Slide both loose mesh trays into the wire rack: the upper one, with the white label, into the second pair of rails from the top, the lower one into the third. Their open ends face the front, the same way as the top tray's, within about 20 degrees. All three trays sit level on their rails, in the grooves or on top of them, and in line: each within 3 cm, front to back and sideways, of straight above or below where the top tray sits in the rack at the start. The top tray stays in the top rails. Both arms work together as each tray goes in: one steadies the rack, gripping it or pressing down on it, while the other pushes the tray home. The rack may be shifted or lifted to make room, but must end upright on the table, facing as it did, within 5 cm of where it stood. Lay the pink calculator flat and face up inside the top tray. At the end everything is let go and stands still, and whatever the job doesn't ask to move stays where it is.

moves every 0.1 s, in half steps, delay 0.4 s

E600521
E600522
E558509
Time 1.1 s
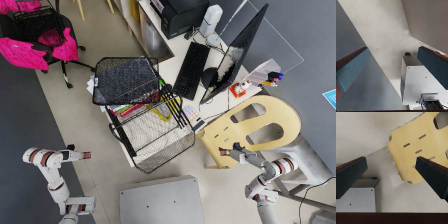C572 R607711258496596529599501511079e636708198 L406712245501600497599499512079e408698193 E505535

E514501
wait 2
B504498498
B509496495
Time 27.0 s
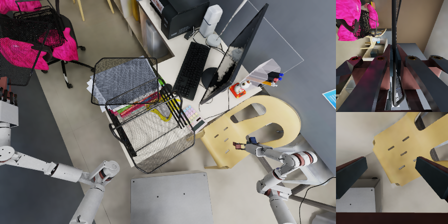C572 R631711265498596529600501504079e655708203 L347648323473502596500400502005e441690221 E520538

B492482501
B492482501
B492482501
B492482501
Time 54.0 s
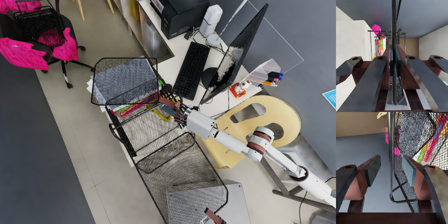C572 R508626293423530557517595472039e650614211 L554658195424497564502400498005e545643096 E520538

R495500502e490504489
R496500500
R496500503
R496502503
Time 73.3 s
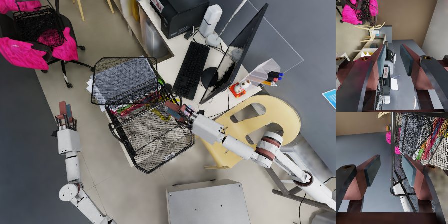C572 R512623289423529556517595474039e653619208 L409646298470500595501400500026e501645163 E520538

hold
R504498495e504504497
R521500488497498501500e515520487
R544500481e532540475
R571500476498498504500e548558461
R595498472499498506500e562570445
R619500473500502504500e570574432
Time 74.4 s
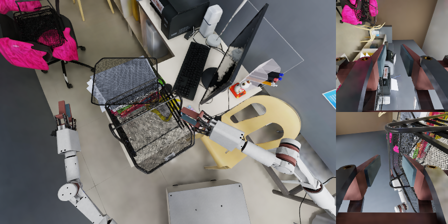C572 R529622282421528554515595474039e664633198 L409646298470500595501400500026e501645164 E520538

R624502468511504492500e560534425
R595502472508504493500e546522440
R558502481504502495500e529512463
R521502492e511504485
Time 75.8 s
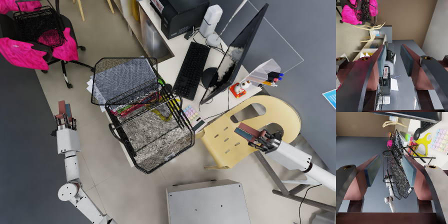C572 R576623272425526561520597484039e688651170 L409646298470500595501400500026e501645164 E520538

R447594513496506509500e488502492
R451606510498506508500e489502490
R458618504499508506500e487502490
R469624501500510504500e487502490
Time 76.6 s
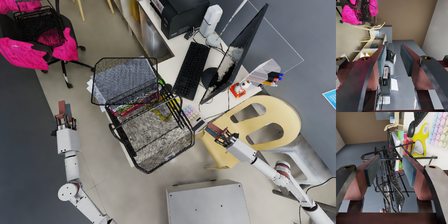C572 R558658278428517567506598482039e684651167 L409646298470500595501400500026e501645164 E520538

R521592483509510495500e488500492
R524580483509508495500e492500494
R525562485508508497500e494500495
R519544489505506498500e495500497
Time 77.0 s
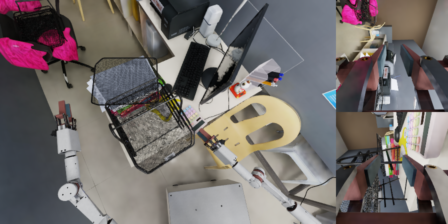C572 R559682276434513574505599486039e681652165 L409646298470500595501400500026e501645164 E520538

R511524492e497500496
R504508497e501500498
hold
hold
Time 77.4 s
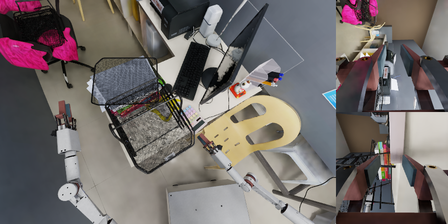C572 R564696273439510578506599492039e680652164 L409646298470500595501400500026e501645164 E520538

hold
hold
R499498506501500498506 L500498500501500498540
R498498514501500498506 L500498500501500498540
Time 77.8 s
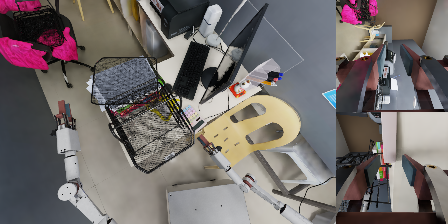C572 R564698272439511578507599492039e679652164 L409646298470500595501400500026e501645164 E520538

R498498514500500500505 L500500500500500500540
R498496514 L500500500500500500522
R498496514 L500500500500500500510
R498498513
R498500508
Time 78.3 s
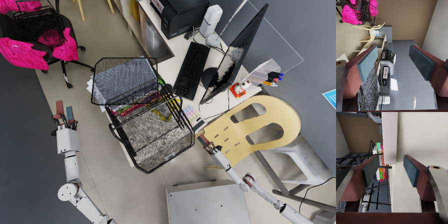C572 R564697274439511579507599492044e679651165 L409646298470500595500400500069e501645164 E520538

R497500507
R494498508
R494498508
R497500507
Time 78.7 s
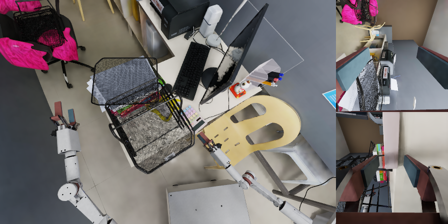C572 R564697277439511579507599492045e678651167 L409646298470500595500400500078e501645164 E520538

R497500505
R496498505
R496498505
R496500505
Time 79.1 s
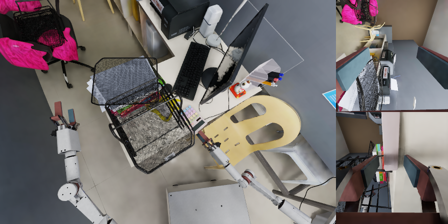C572 R563698278439511579507599492045e677650169 L409646298470500595500400500078e501645164 E520538

R496500503
R496500503
R498500504
R497498505
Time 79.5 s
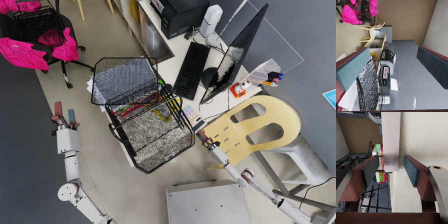C572 R562698279439511579507599492045e676650170 L409646298470500595500400500078e501645164 E520538

R496500505
R496500503
R496500503
R496498505
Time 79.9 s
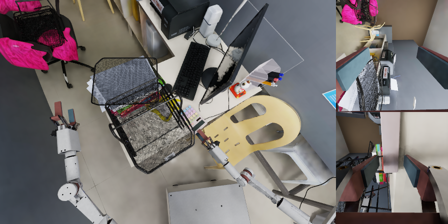C572 R562698280439511579507599492045e675649171 L409646298470500595500400500078e501645164 E520538

R496498503
hold
hold
hold
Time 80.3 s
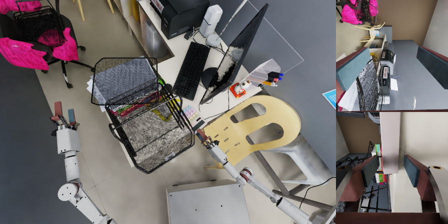C572 R561698281439511579507599492045e674649172 L409646298470500595500400500078e501645164 E520538

hold
R502500501500500500492
R500500500500500500492
R500500500500500500485
R502500501500500500485
R500500500500500500485
R500498500500500500485
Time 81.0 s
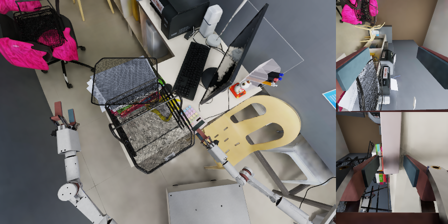C572 R561698281439511579507599492038e674649172 L409646298470500595500400500078e501645164 E520538

R499498502500500500492
R500500500500500500492
R502500496500500500492
R503500493
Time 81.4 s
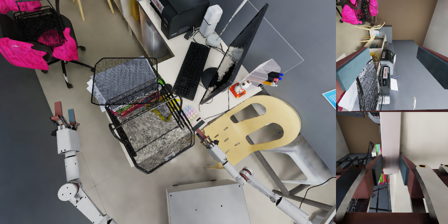C572 R561698281439511579507599492027e674649172 L409646298470500595500400500078e501645164 E520538

R504500491
R504498491
R503500493
R503500493
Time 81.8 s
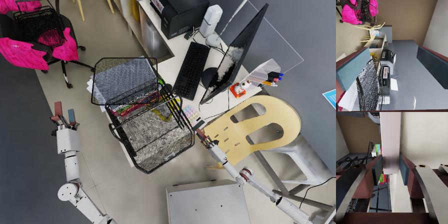C572 R560698281439511578507599491027e674649172 L409646298470500595500400500078e501645164 E520538

R503498493
R503498495
R503500495
R503498495
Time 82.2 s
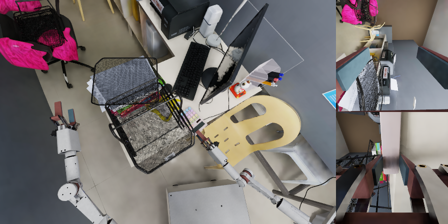C572 R560698278438511578507599491027e675649170 L409646298470500595500400500078e501645164 E520538

R504498497
R503500499
R502500496
R503498495
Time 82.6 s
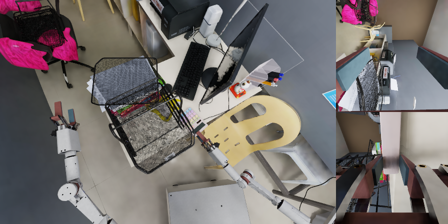C572 R561698277438511578507599491027e676650169 L409646298470500595500400500078e501645164 E520538

R503498495
R502500496
R502500496
R502498496
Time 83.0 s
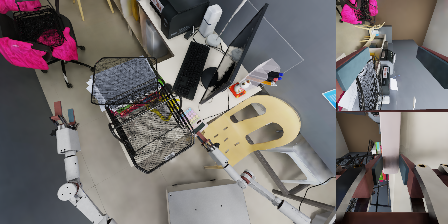C572 R562698276438511578507599491027e677650168 L409646298470500595500400500078e501645164 E520538

R503498495
hold
hold
hold
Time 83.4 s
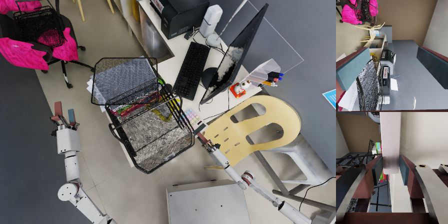C572 R562698276438511578507599491027e677650167 L409646298470500595500400500078e501645164 E520538

hold
R500500500500500500518
R500500500500500500518
R500500500500500500514
hold
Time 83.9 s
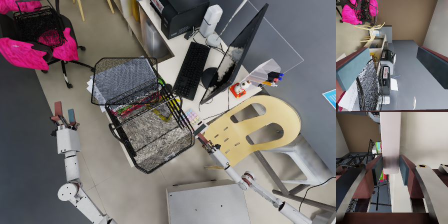C572 R562698275438511578507599492027e678651167 L409646298470500595500400500078e501645164 E520538

hold
hold
hold
R500498504502500501500
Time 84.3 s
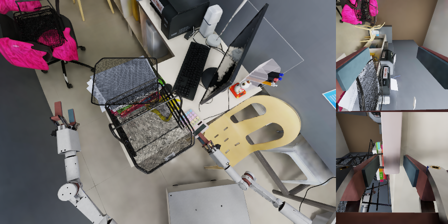C572 R562697275438511578507599492043e678651167 L409646298470500595500400500078e501645164 E520538

R502498510504498502500
R504500511504498502500
R503500508504498502500
R503500508503498504500
R503500508
R501500507504500502500
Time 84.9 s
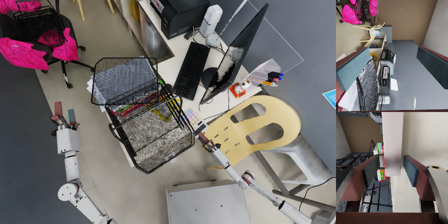C572 R563697276438509578505600493043e678650168 L409646298470500595500400500078e501645164 E520538

R502500505
R504502506502500501500
R500498504
R500500504502498501500
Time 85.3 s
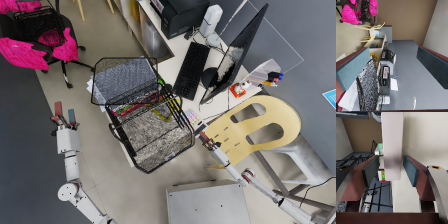C572 R564697278438506578504600495043e678650171 L409646298470500595500400500078e501645164 E520538

hold
R500500504e490500493
R502498505502500501500e488498492
R504498506503500504500
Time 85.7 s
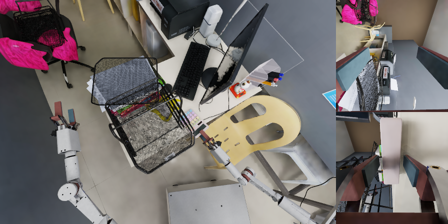C572 R564698279437504578503600497043e677649173 L409646298470500595500400500078e501645164 E520538

R501500503
R500500504
R502500505502500501500
R500498504
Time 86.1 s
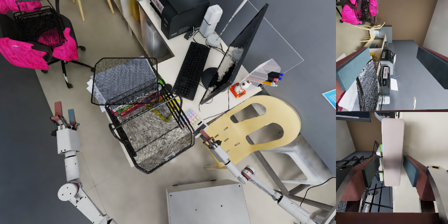C572 R565698280437502577502600498043e676649173 L409646298470500595500400500078e501645164 E520538

hold
hold
hold
hold
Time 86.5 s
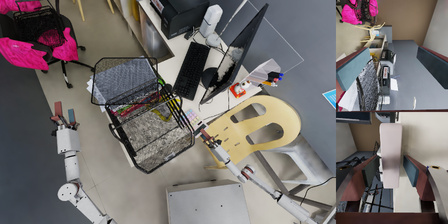C572 R565698281437501577501600500043e675648174 L409646298470500595500400500078e501645164 E520538

hold
R502500501501500503460
R500500500501500503460
R499500502500500500468
R500500500500500500474
R500500500500500500474
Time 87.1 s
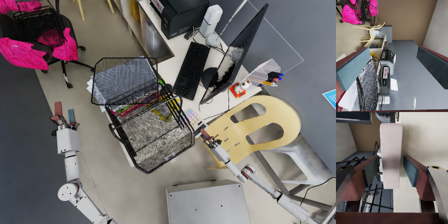C572 R565697281437500577500600500032e675648174 L409646298470500595500400500078e501645164 E520538

R500498500500500500474
R502488496
R503478495
R505472494
R507472494
R506472492
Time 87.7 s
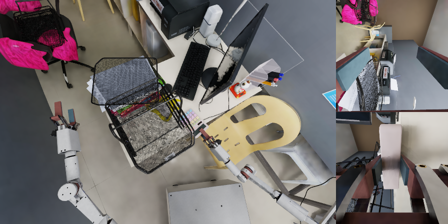C572 R564697281436500577501600500027e676648174 L409646298470500595500400500078e501645164 E520538

R506474492
R507476490
R508476488
R510478487
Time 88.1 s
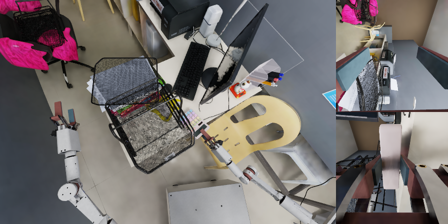C572 R565691279436500577501600500027e680650171 L409646298470500595500400500078e501645164 E520538

R510478487
R510478487
R509476486
R506486492
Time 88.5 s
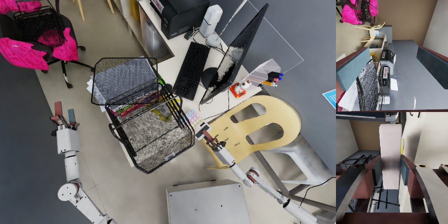C572 R566687277436500577500600500027e684651168 L409646298470500595500400500078e501645164 E520538

R504496497
hold
hold
hold
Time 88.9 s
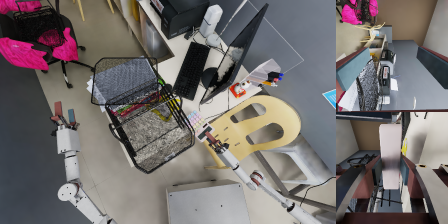C572 R567682274436500577500600500027e687652164 L409646298470500595500400500078e501645164 E520538

R507496494e512500497
R524490478500496500490e537504482
R546480455499492502490e568506464
R567468434501492503490e593504449
R575460416501490503490e609498439
R574456400500488500490e616490433
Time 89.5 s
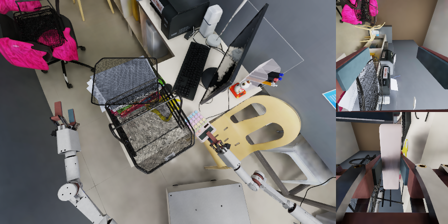C572 R570681273435500576500600500027e692653161 L409646298470500595500400500078e501645164 E520538

R569448393502488501490e613482434
R556448396502488501490e599476441
R543458414500490500490e579476451
R526472446498494499490e548482470
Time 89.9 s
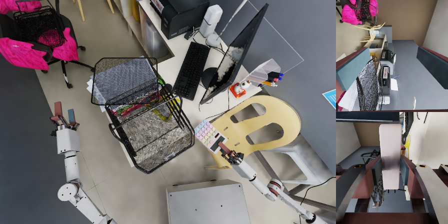C572 R583672256429499571498600500027e711653151 L409646298470500595500400500078e501645164 E520538

R510490478e519492489
R503498495
hold
hold
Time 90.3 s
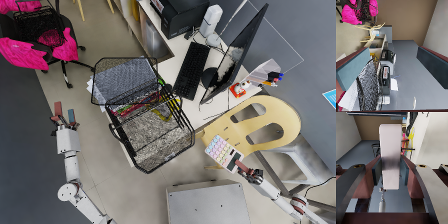C572 R592665239425499566498600500027e727649142 L409646298470500595500400500078e501645164 E520538

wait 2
R491496496500498500490e497500505
R466484479500492500490e488504506
R437466461500488500490e472508502
R417446452502488501490e458514500
R408434447502488501490e449514500
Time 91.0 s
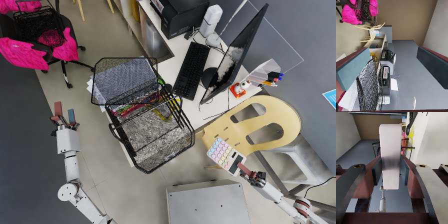C572 R593664238425499566499600500027e728649140 L409646298470500595500400500078e501645164 E520538

R411424449503490499490e445514500
R424414459504494500490e443514499
R438412473504500502490e444512502
R456410486503504504490e446510501
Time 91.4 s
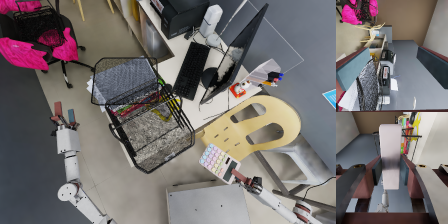C572 R577655229419500559499600500027e721651140 L409646298470500595500400500078e501645164 E520538

R469418494505506504490e452506499
R482436500503508504490e463504498
R491460500e478502500
R496480498e491500500
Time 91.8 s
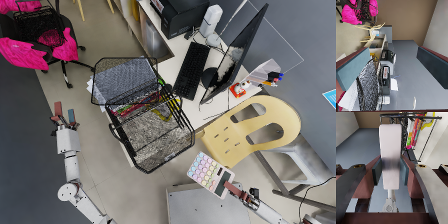C572 R564638222418499558500600502027e711653140 L409646298470500595500400500078e501645164 E520538

R500496500
hold
hold
hold
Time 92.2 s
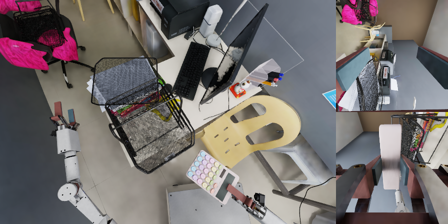C572 R562629222421497561498600503027e705654140 L409646298470500595500400500078e501645164 E520538

R484508510e481502507
R443524537495504497490e438504533
R395536563491508496490e390502563
R361524569493510497490e359492582
R355504562497510496490e354478579
R374484546502508496490e373470566
